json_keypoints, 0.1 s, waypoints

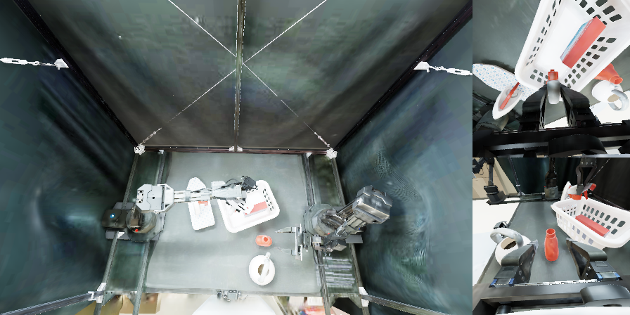R -90 -199 117, 9 96 -25, 99 -10 -1, 60. L 50 0 161, 1 1 -100, -58 -82 -2, 22. Camera -174 11 1146, 44 -1 -90, 2 -100 2
{"right": {"points": [-101.6, -314.8, 147.2, -129.9, -195.2, 117.6, -50.7, -203.1, 116.8]}, "left": {"points": [48.9, -1.6, 280.7, 38.2, -17.2, 160.4, 62.3, 16.9, 161.1]}}

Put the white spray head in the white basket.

{"right": {"points": [-104.1, -313.8, 148.0, -132.7, -194.2, 118.1, -52.7, -202.2, 117.6]}, "left": {"points": [68.3, -11.9, 284.8, 62.7, -21.2, 164.9, 72.6, -3.8, 164.7]}}
